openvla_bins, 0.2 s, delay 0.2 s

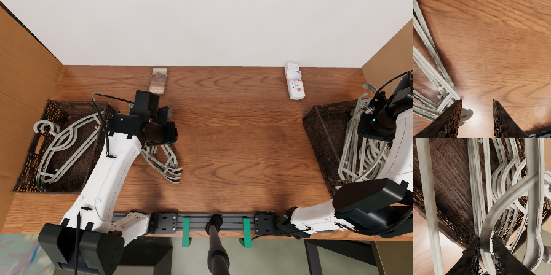R 534 -6 594, 41 31 86, 85 22 -48, 10. L -121 -3 654, 29 9 95, 95 -17 -27, 31. Camera 791, -1 -36 -93

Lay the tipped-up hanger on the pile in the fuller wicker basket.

140 128 124 126 127 126 0 118 126 128 124 123 122 92
